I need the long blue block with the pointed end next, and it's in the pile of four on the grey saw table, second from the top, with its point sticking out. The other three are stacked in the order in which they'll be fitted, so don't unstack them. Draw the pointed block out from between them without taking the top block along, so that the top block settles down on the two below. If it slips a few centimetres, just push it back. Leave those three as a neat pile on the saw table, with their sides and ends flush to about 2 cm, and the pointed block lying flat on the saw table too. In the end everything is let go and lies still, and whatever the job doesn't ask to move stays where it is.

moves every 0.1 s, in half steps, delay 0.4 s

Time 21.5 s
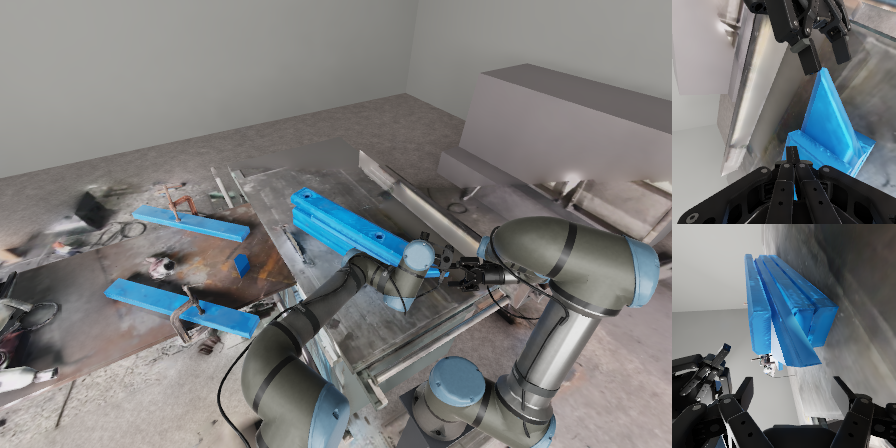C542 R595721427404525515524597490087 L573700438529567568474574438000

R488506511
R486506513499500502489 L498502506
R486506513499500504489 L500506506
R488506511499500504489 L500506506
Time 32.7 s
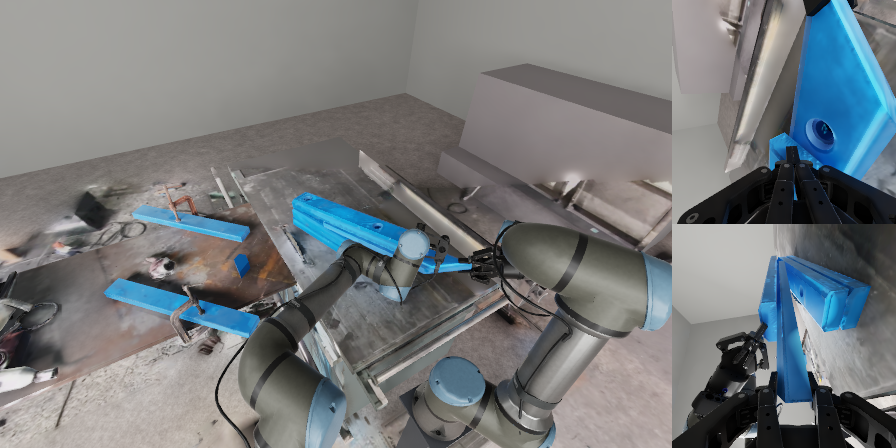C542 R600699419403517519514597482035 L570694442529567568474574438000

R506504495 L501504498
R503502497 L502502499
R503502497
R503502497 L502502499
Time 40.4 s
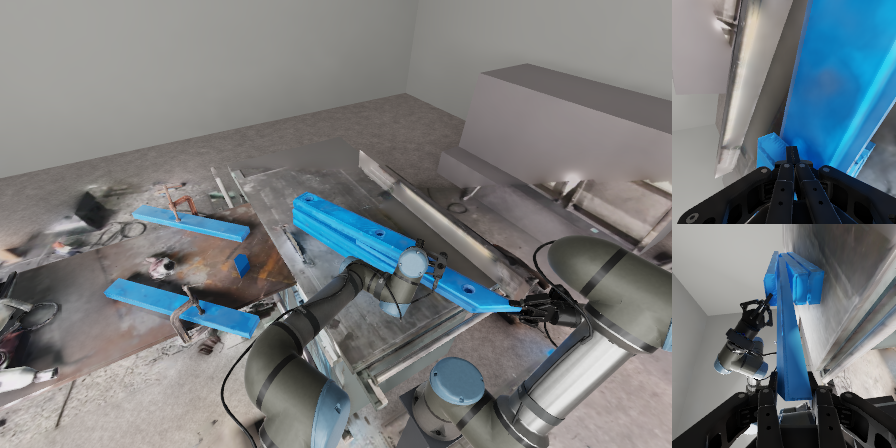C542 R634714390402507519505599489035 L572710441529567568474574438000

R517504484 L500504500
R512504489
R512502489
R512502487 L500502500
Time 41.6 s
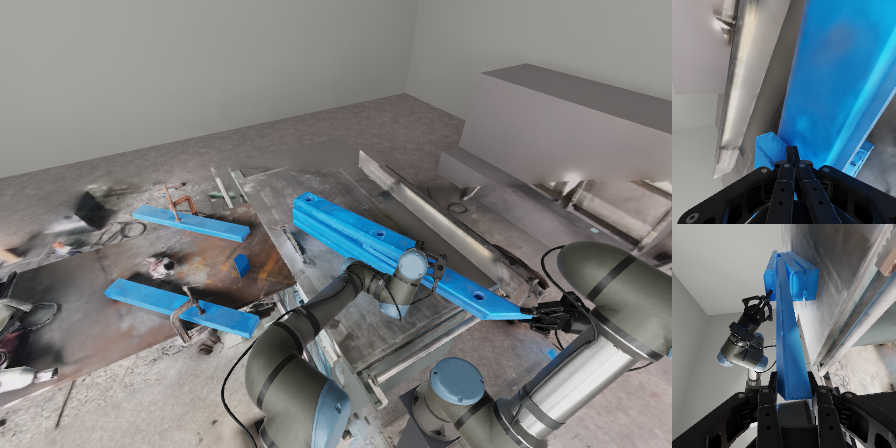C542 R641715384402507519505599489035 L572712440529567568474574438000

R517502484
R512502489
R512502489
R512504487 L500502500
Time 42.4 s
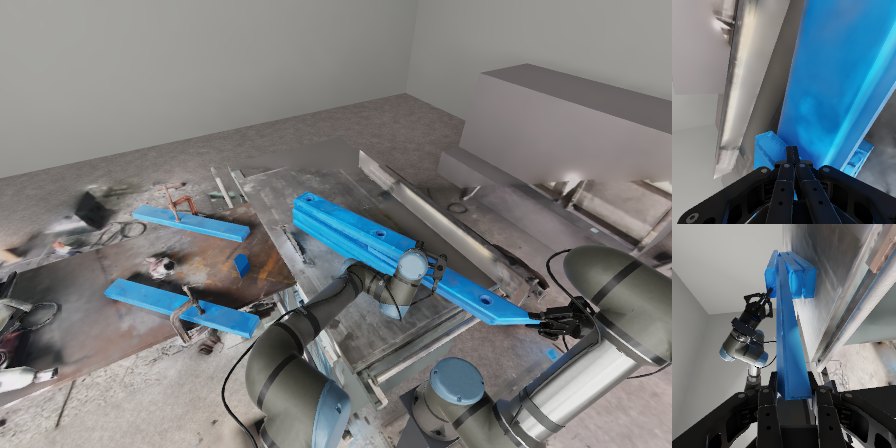C542 R646716380402507519505599490035 L572712440529567568474574438000

R512492489
R507488490498500499490 L500502500
R506484493 L500500500
R506480493497500497490 L500498500
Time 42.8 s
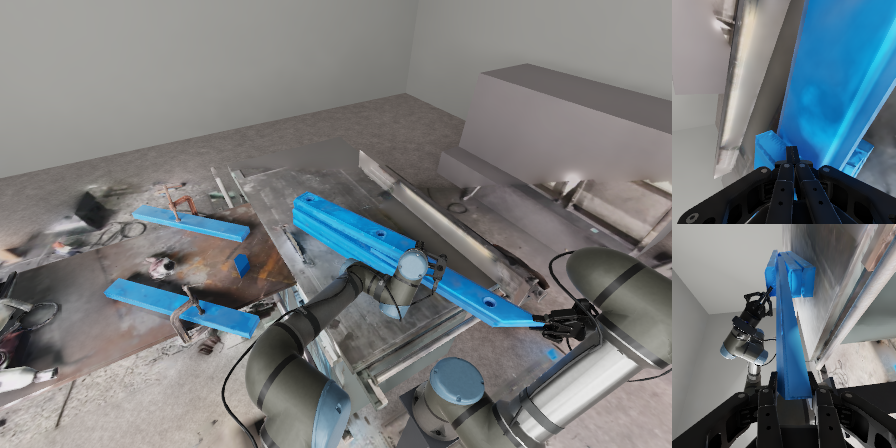C542 R648716378402507519505599490035 L572712440529567569474574438000

R506478493
R506478493497500495490 L500496500
R506478493 L500494500
R506478493497500495490 L500492500
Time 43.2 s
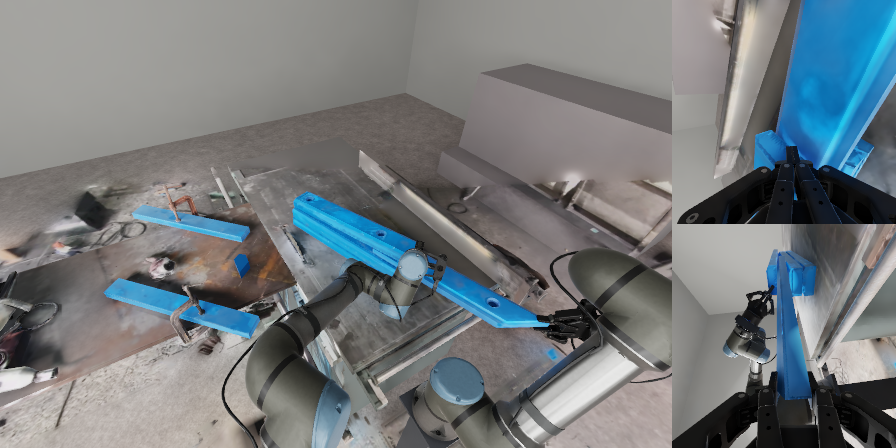C542 R650714377402507519505599489035 L572712440529567569474574438000

R506482493 L499492502
R506484495497500497490 L499490502
R503486497 L499490502
R503484497499500498490 L500492500
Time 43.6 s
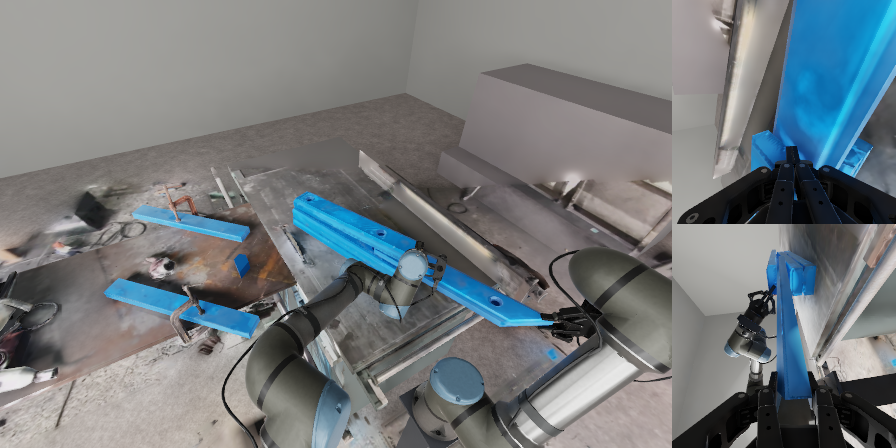C542 R651711376402509519507599487035 L572713440529567568474574438000

R504484495 L500490500
R504486495499500498490 L500490500
R501488496 L500494500
R501490496 L500496500
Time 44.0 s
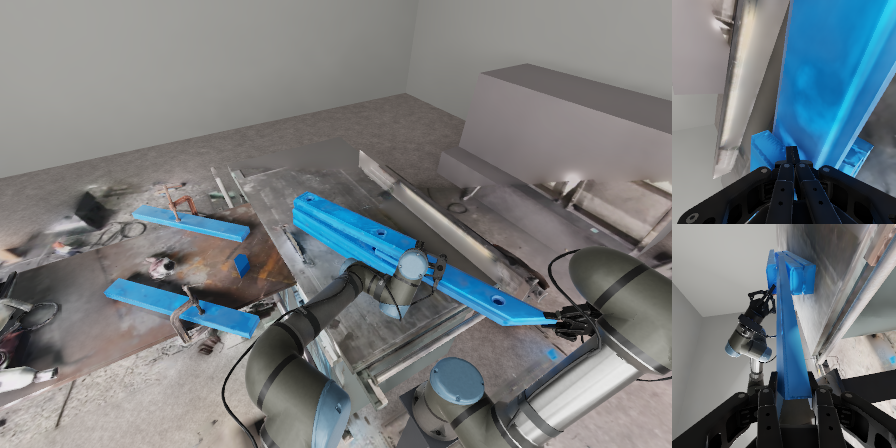C542 R652708375402511519509599485035 L572712440529567568474574438000

R503490497499500498490
R503490497 L500496500
R503490497
R501492496
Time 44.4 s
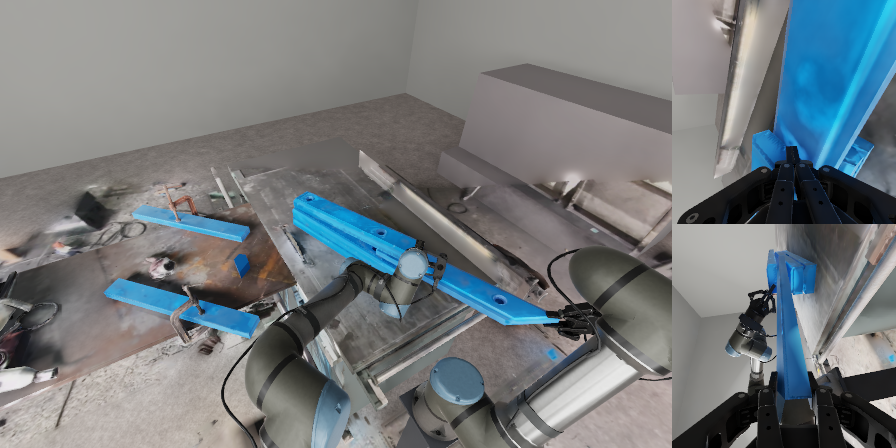C542 R652706375403512519509598485035 L572711440529567568474574438000

R501492496
R501492498499500498490
R501492498 L500498500
R501492498
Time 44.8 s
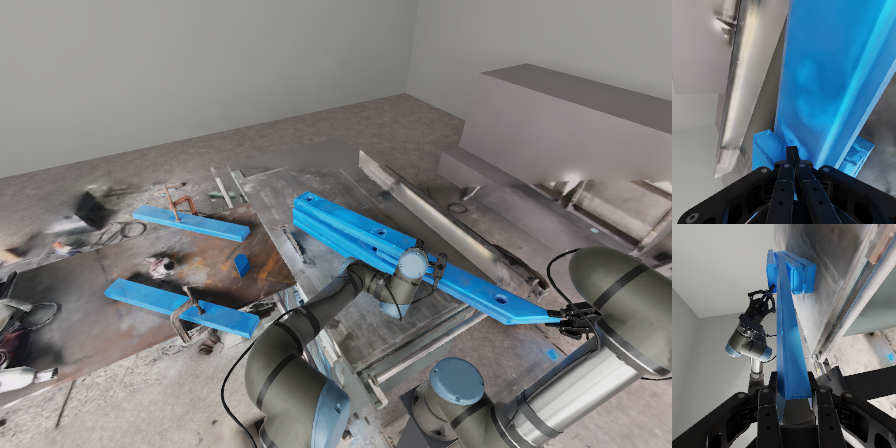C542 R652704374403513519510598484035 L572711440529567568474574438000

R502494499
R503492497
R503492497 L499498502
R501492496
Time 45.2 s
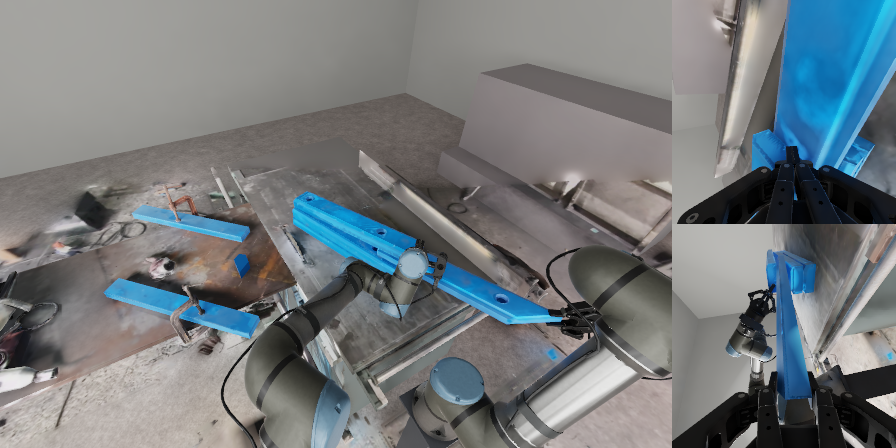C542 R653703374403514519511598483035 L572711440529567568474574438000

R501492498499500498490
R501494498
R501496498
hold
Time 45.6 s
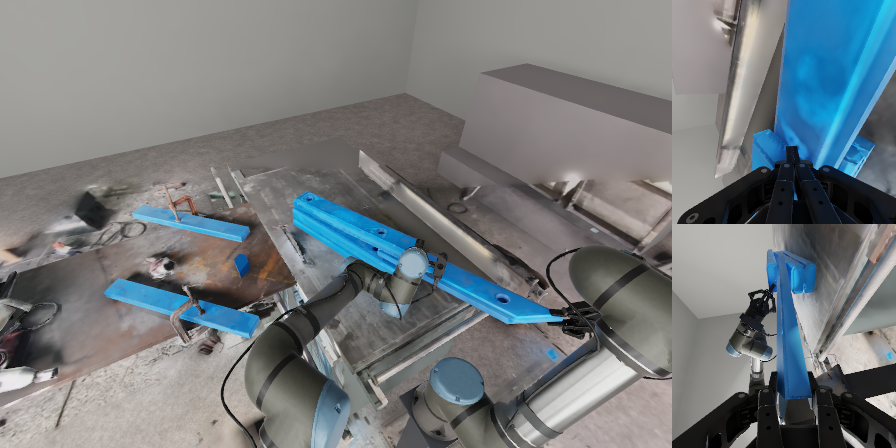C542 R653702374403514518511598483035 L572710441529567569474574438000

hold
hold
R501494498 L503498497500502500500
R501490498 L504492493499506498500
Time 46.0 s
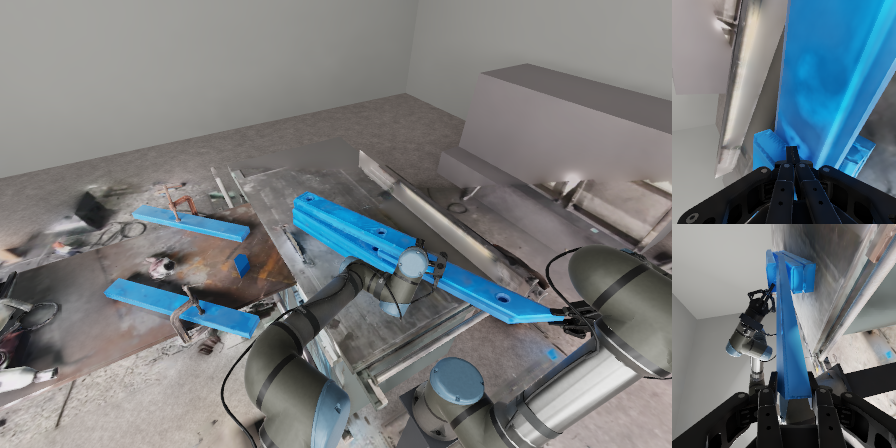C542 R653702374403515518512598482035 L572710441529567569474574438000

R503484497499500496490 L506488487497508495500
R503482497 L504484487497508495500
R503478497497500495490 L504486485499506496500
R503478497 L505486483499508496500
R503474497497500497490 L506486479500510494514
R504472495497500495490 L505486476500510492511
R503470497495500494490 L502488471500510492521
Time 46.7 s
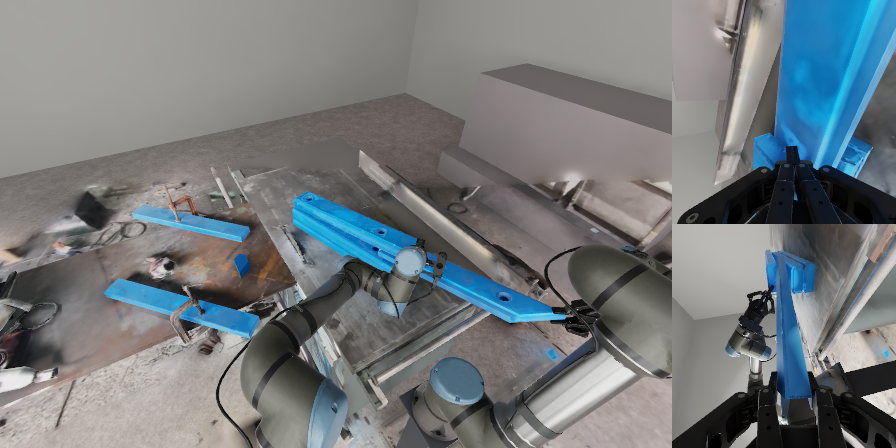C542 R653700374403516518513597481035 L573709439533567566473574438000

R504470495495500494490 L499488468498512491509
R503478497 L498490477499510496510
R503476497497500497490 L500490477500510494520
R502474499497500495490 L501490473500512492519
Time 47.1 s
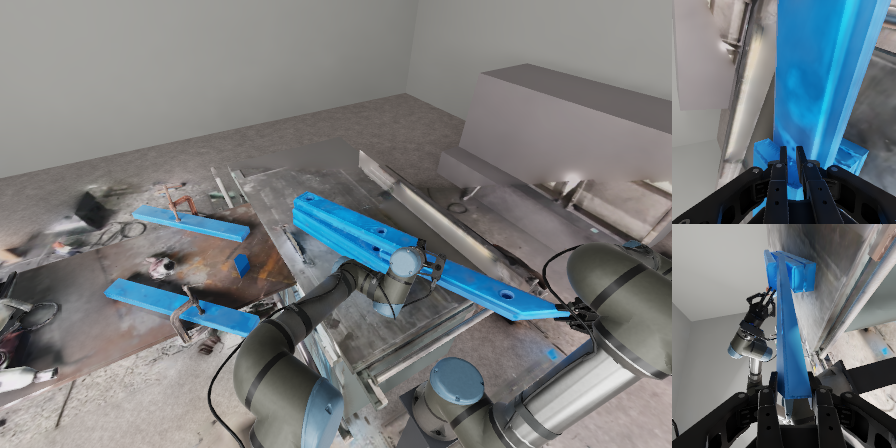C542 R654695373403519518515597479035 L574707435540566564473575440013

R501476498 L501490475498510491518
R501476498497500495490 L504488480498510491524
R501472496 L509490482498512491519
R502474499497500497490 L509492484500512494518
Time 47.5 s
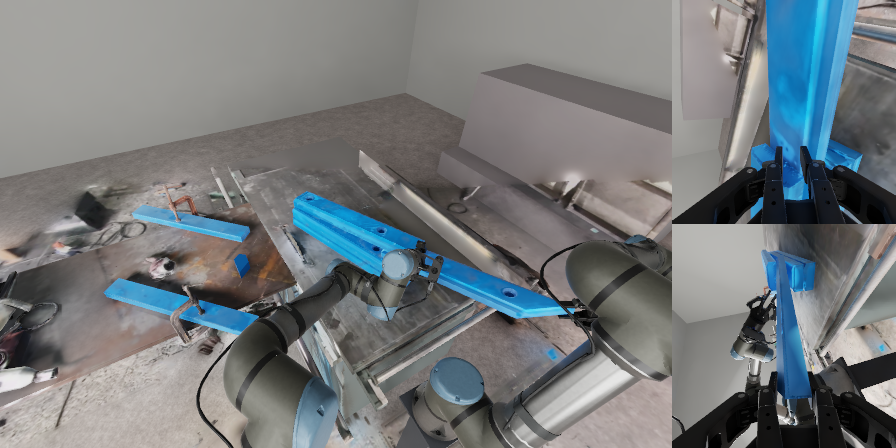C542 R655691373404521517517596477035 L573705430547565560472576441030

R501474498497500495490 L513492485500512492524
R502472499495500494490 L515494484499512489520
R501474498 L515494485499510489519
R501476498497500497490 L515496485499510487513
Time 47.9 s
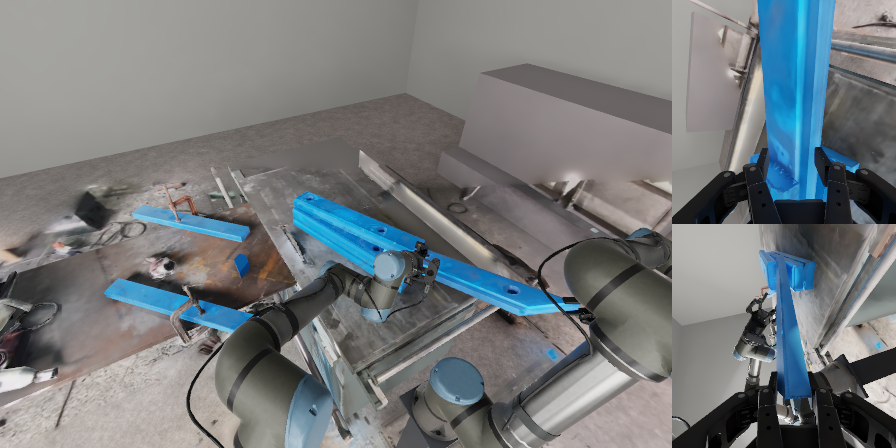C542 R655686373404524517519595475035 L574704426555562556472577442059

R500472500497500495490 L520498483502512486507
R500474500 L517502484501512488507
R500476500497500495490 L517508484499512487500
R500474500495500496490 L520508483501512484500
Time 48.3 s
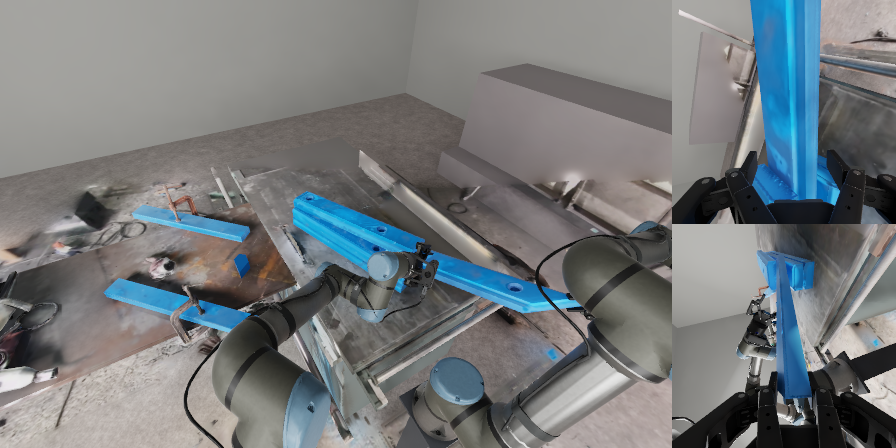C542 R655682372405527516522594473035 L577703424562559552472578444081

R500476500 L515508485500510485500
R500476500497500497490 L517506486501510484500
R498474499497500495490 L517502484499512481500
R500468500495500494490 L524500480501514475500
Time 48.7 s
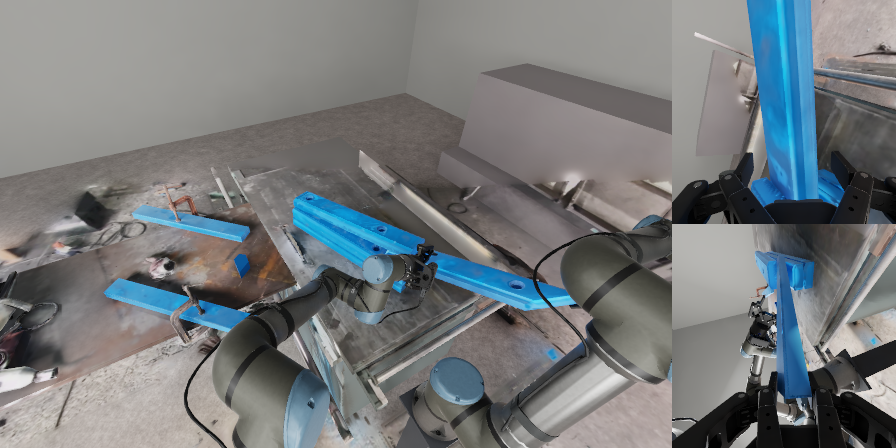C542 R655678372406529516523593471035 L580702421569554548474580446088

R500470500497500495490 L524496482501512473500
R500472500497500495490 L527496487505510474500
R498474501497500495490 L528492489507508475500
R498478501 L527494493509506476500
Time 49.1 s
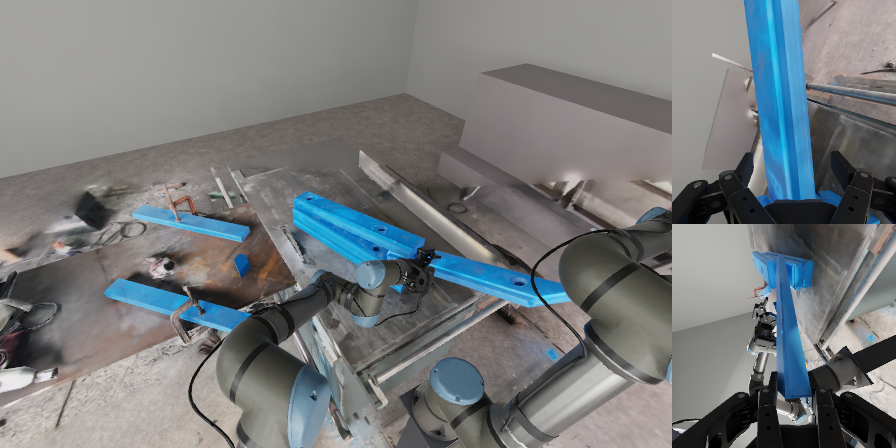C542 R656673373406532515526591468035 L584702418580543542481584449088

R498482499497500497490 L527492493509504476500
R500486500 L518496495507502483500
R500488500 L518496495506502485500
R500488500499500498490 L518496497506502485500
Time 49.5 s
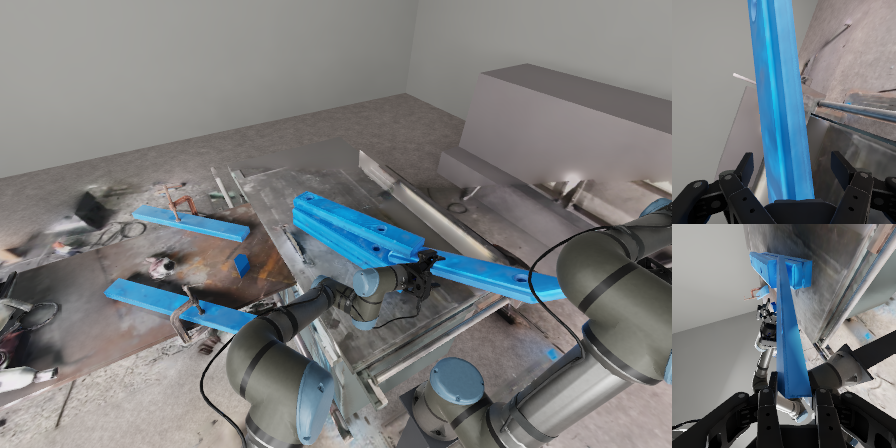C542 R656669373407534515528590466035 L588701416587530538490587452088

R498490499 L518496497506502485500
R498490501 L514496496504500485500
R498490501 L514496496504500485500
R498490501499498498490 L514496496504500485500
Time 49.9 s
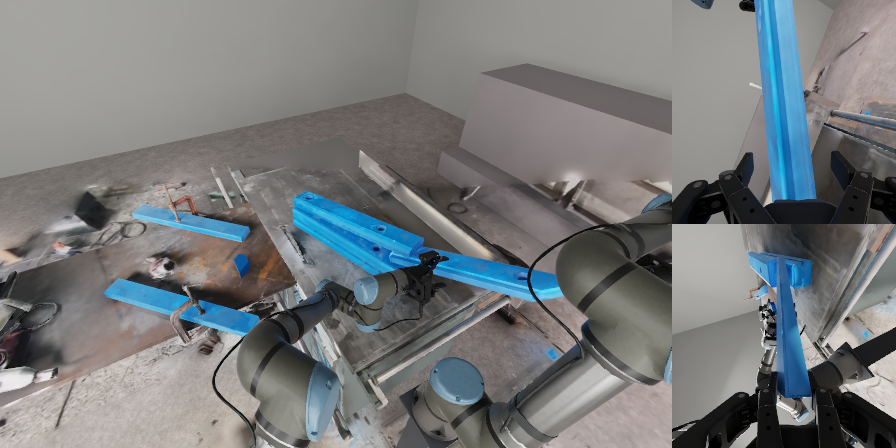C542 R656666373408536514529589465035 L592699415591516538502590457088

R498492499 L513496498505500489500
R500494500 L513496498505500489500
R501494498 L513498498505500491500
R500496500 L509500496502500492500
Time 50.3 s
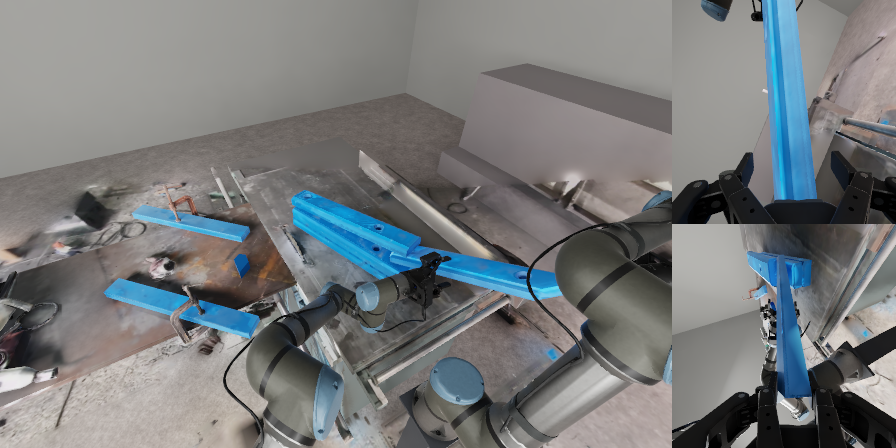C542 R656665373408536514530588464034 L594698415592505538511591461088

L507500498502500494500
L507500498502500492500
L509500498502500492500
L509500498502500494500
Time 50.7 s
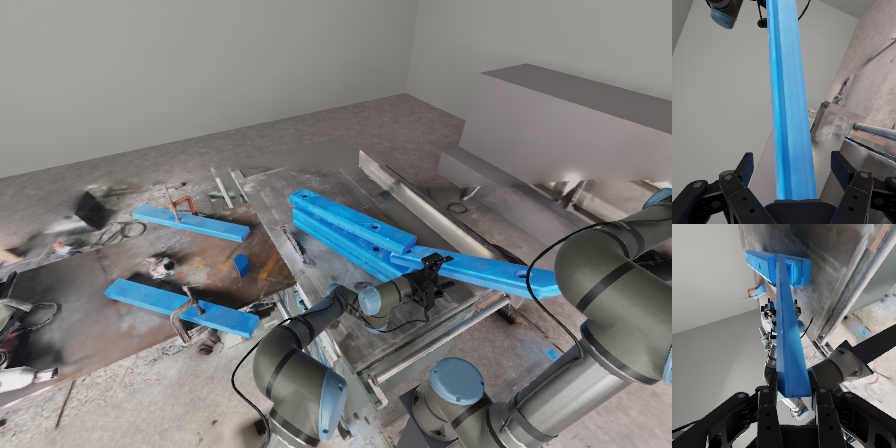C542 R656664373408537513531588464035 L596697414593498538517592464088

L507500498
L507502498501500496491
L507502498501500496491
L507502498502500494492
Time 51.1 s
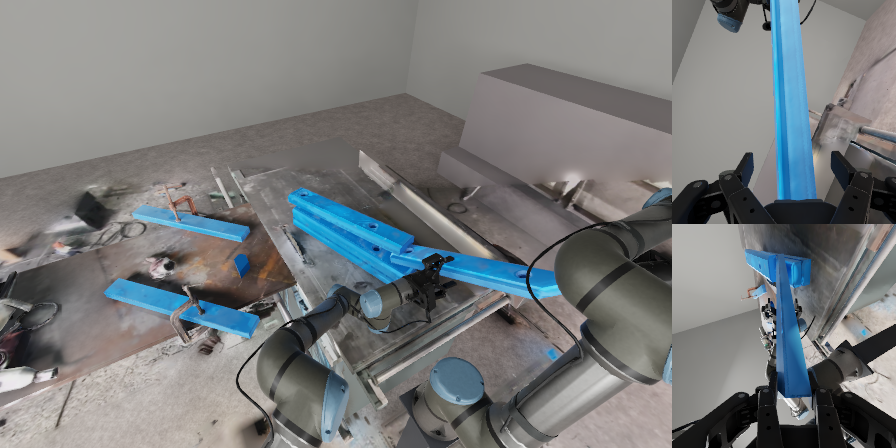C542 R656664373408537513531588464035 L597697414592493538521591465088

L507500498
L507500498502500494500
L504500499
L504502499501500496491
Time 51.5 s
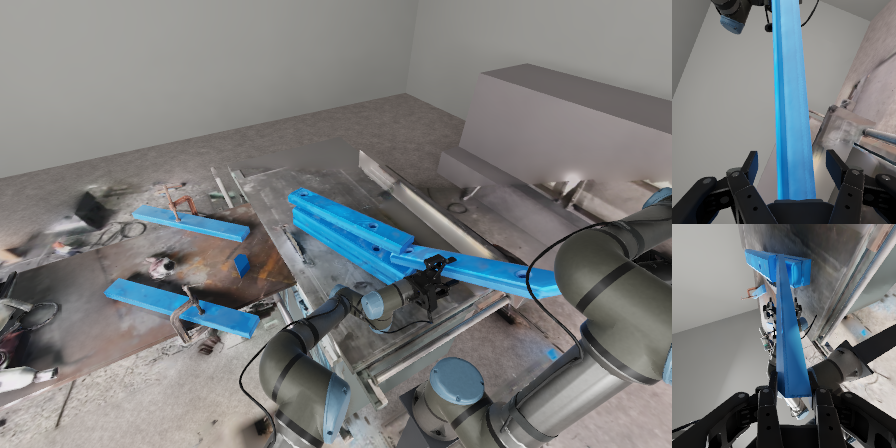C542 R655664373408537513531588464035 L598696414592491538523591466079

L506502500501500498491
L507500498503500497492
L507500498
L507500498501500496500
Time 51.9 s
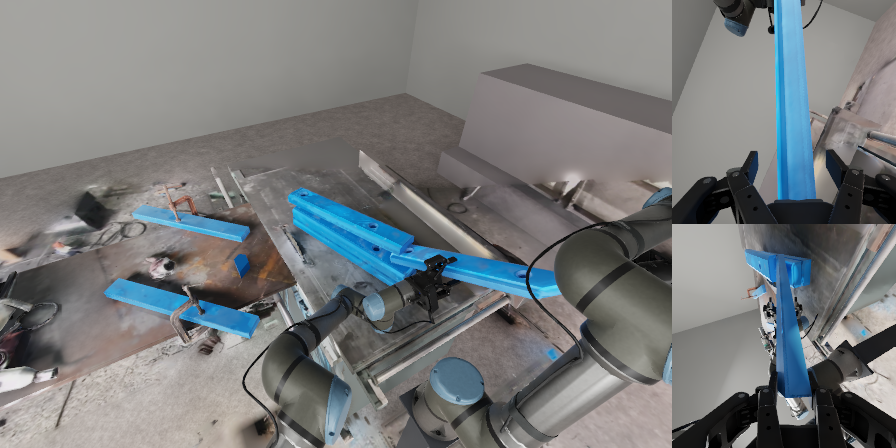C542 R655664373408537513531588464035 L599696414592488538526591467079

L504502499
L502504499
hold
hold
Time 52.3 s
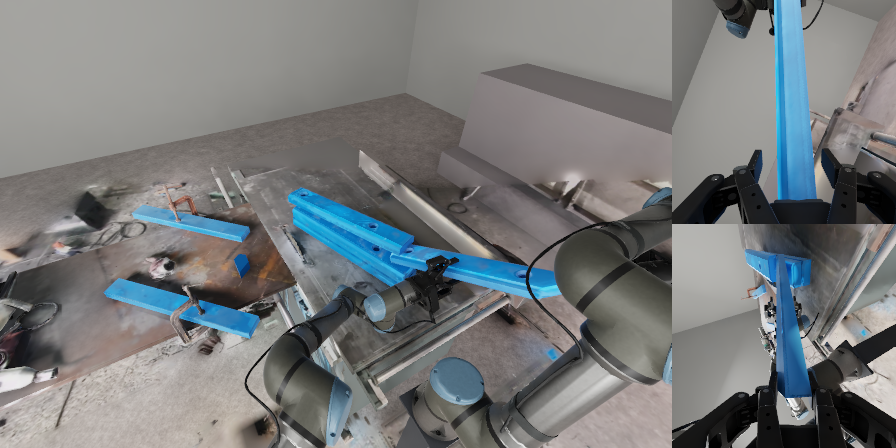C542 R655664373408537513531588464035 L600695414591486538527591469071

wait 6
L504498501501500498487
L505496504501498498487
L505494504501498498460
L501496502500500500460
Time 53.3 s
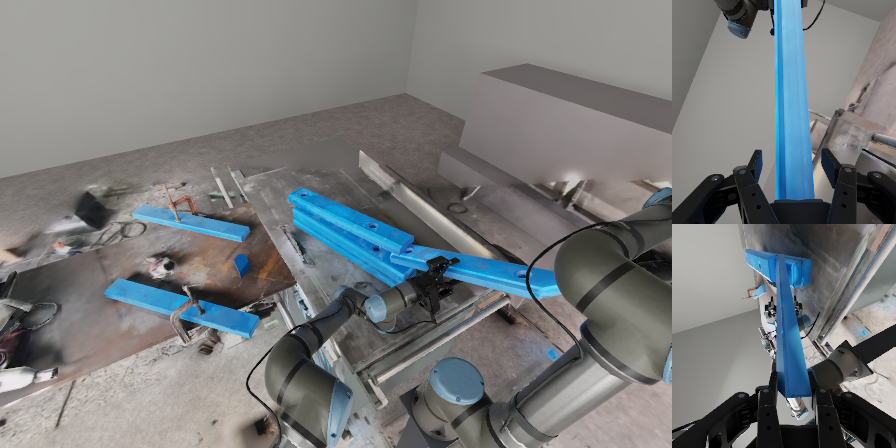C542 R655664373408537513531588464035 L600696414591485538528591468071

L500496500502500501460
L500498500500500500461
L499498502500500500465
L499498502500500500465
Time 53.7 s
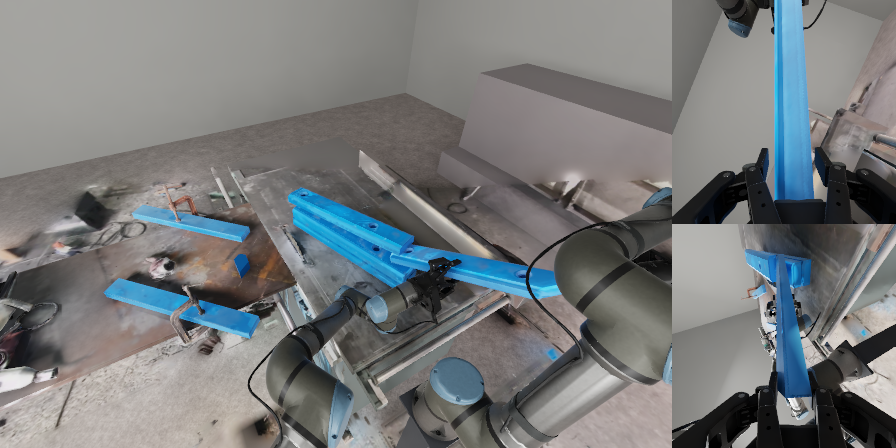C542 R655664373408537513531588464035 L601696414591484539529590468048

L499498502500500500465
hold
hold
hold
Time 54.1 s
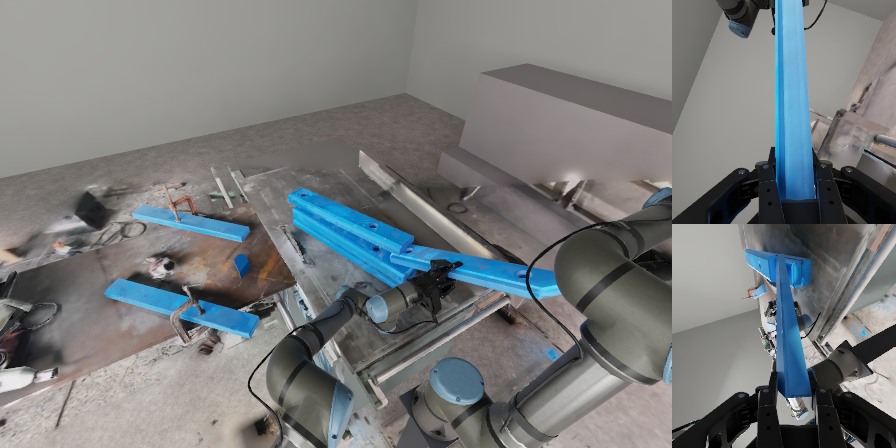C542 R655664373408537513531588464035 L601696414591484538529590468036

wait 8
R502500501
R501500502 L498498499500498500490
R503500505500496500490 L496498499500496500490
R504500507 L497498497500494500490
R508500509500494500490 L497498497
R505500506
R505502506 L499500498502498501490
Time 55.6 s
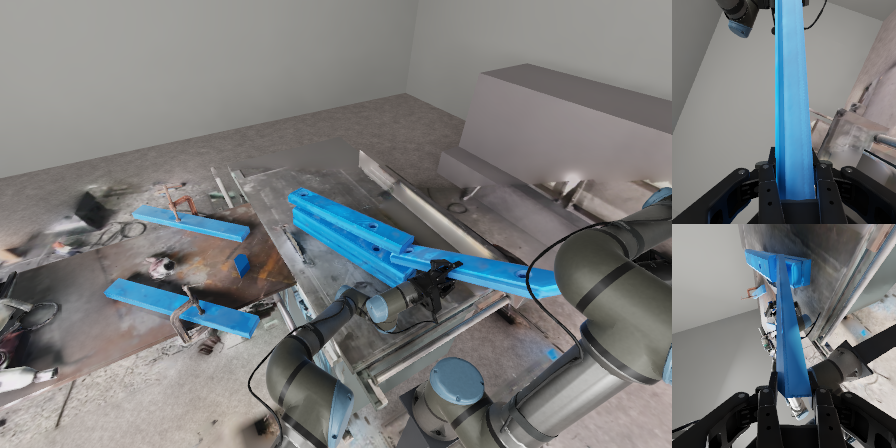C542 R655664373408537513531588464035 L601695414591484539529590468036

R505502506500498500490 L498498499502496501490
R505502506500496500490 L497498497
R505500506 L497498497500496500490
R505500506500496500490
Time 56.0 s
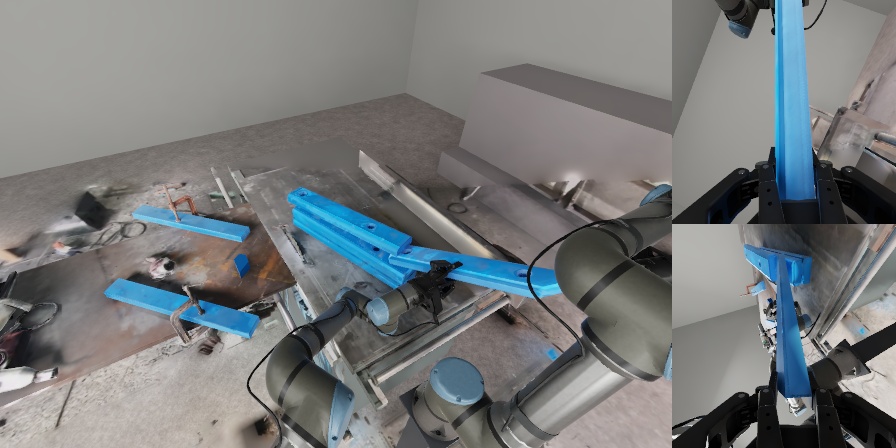C542 R656663374408537510532588465035 L600695414590484541530590469036

R505500506 L498498499500496500490
R505502506
R505502506500498500490 L499500498
R505502506 L499500498500496500490
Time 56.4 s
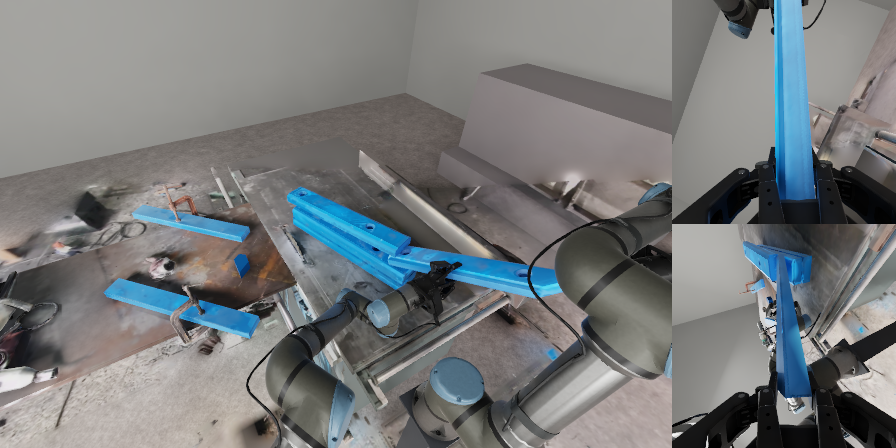C542 R657663375408538508533588465035 L600695414589484543530591470036

R505502506500496500490 L497498497
R503502505
R505502506
R505502506500498500490 L499498498500498500490
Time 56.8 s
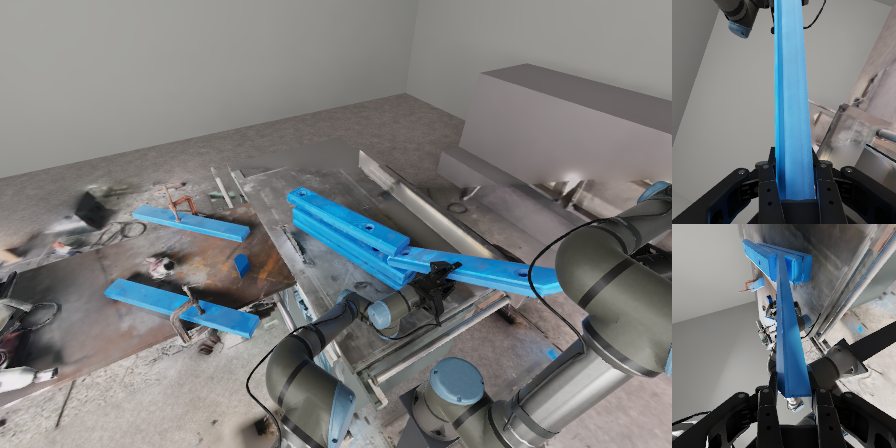C542 R657663376408538507533588466035 L600695414588484544531590471036

R505500506
R503500505500496500490 L499498498502496501490
R503502503
R501502502
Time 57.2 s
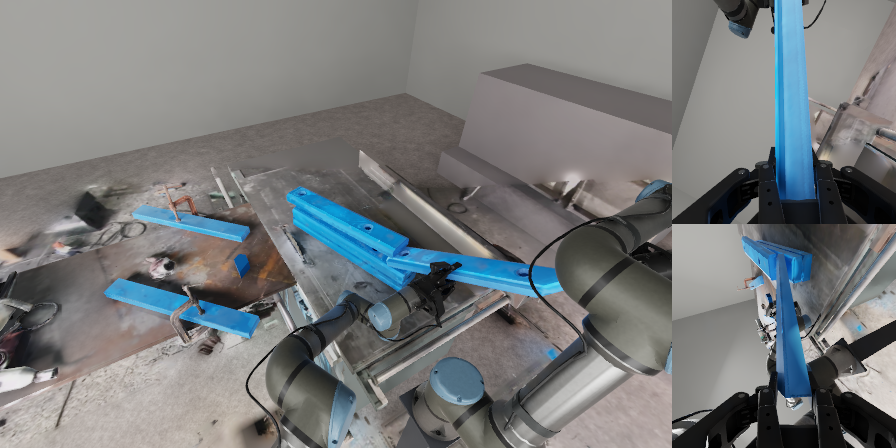C542 R657663377407538505534588466035 L600695413587485546531590471036

hold
hold
hold
R504500501500500500540
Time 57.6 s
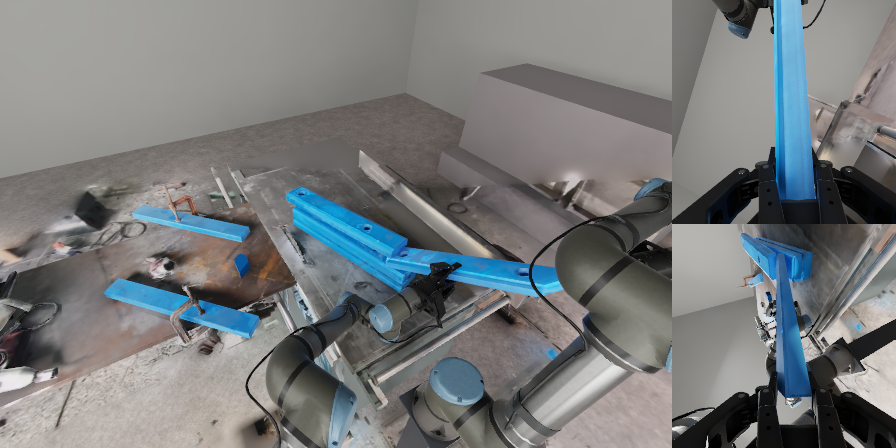C542 R658663377407538503534588467035 L599695413587485548532591472036

R504500501500500500540
R508498500500500500540
R508498500500500500540
R515496498500500500532 L498496499
R520496497500500500520 L498494501
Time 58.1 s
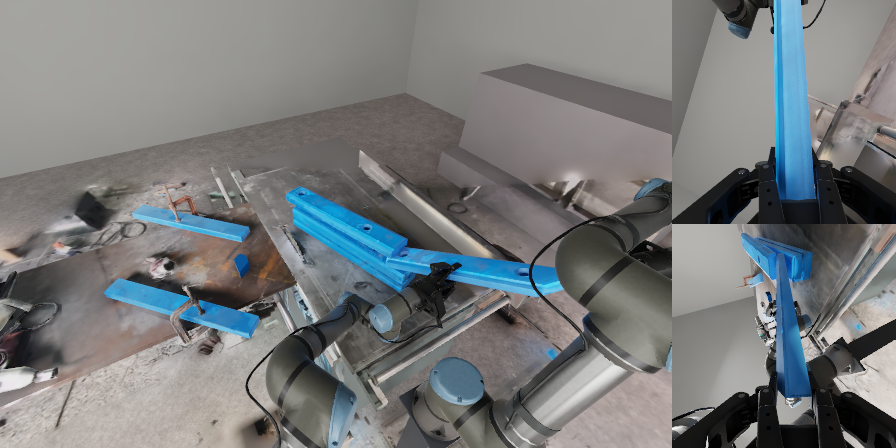C542 R658663377407538503535588467039 L599696413587485548532591472036

R528492498500500500507 L498494501
R530490498 L498494501
R530488498 L498494501
R530488498 L498494501
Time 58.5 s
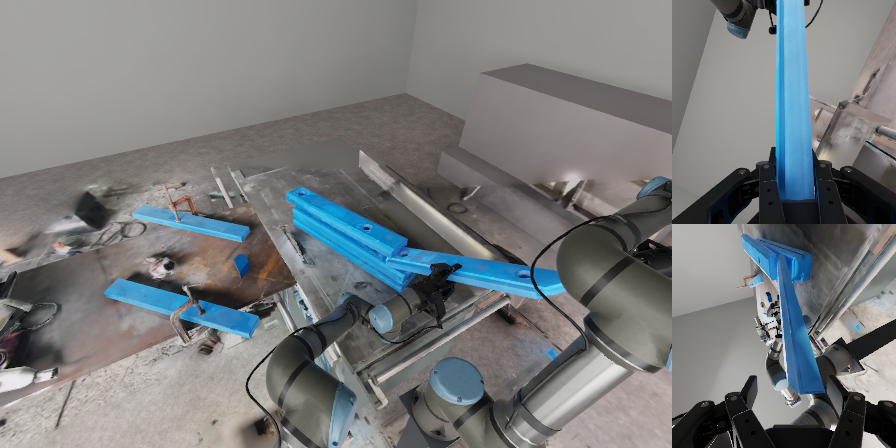C542 R660662378407538503535588467084 L600696413587485547531591472035

R521492498 L498494501
R518488497499502498500 L498494501
R514484494499502496500 L498494501
R521476493499502496500 L498494501
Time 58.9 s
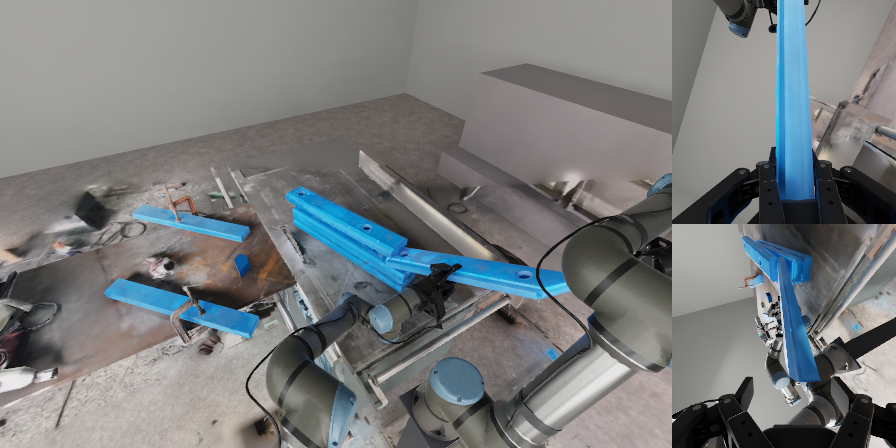C542 R665660377408538504535588467087 L600696413587485547531591472035

R516484494 L499494502
R510482495499502496500 L499494502
R504478493498502493500 L499494502
R505470491498504493500 L498494499
